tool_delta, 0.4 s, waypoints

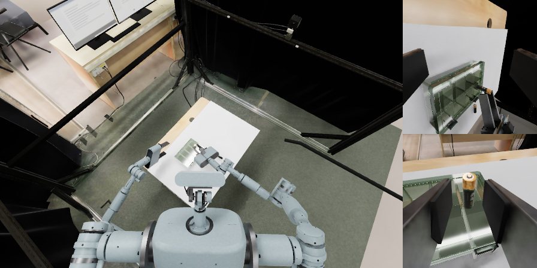R -44 1261 529, -54 46 71, 80 0 60, 32. L -261 1220 506, 46 59 66, 34 -81 47, 87. Camera 1350, -1 89 45, 100 1 0

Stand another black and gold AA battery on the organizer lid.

R504497440504493522499 L500500500500500500501
